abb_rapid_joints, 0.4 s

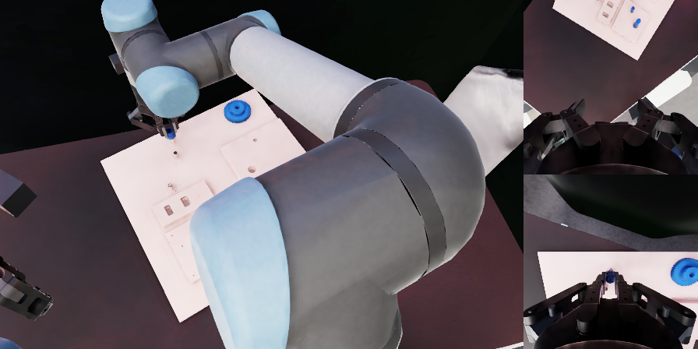R joints -165 -48 74 -115 -90 -3, 675 74 65, 0 0 -100, 31 -95 0, 14. L joints -204 -116 117 -89 -91 19, 328 248 289, -3 0 -100, -68 -74 2, 85. Camera 154 2 753, 47 -11 -88, -23 -97 0
T_ROB_R: MoveAbsJ [-164.5,-48.2,73.6,-115.2,-90.1,-2.9], vmax, fine, tool0;
T_ROB_R: g_MoveTo 13.9;
T_ROB_L: MoveAbsJ [-203.8,-115.8,116.8,-89.4,-90.6,18.7], vmax, fine, tool0;
T_ROB_L: g_MoveTo 84.9;

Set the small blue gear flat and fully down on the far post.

T_ROB_R: MoveAbsJ [-164.6,-47.7,73.8,-115.8,-90.0,-2.9], vmax, fine, tool0;
T_ROB_R: g_MoveTo 0.0;
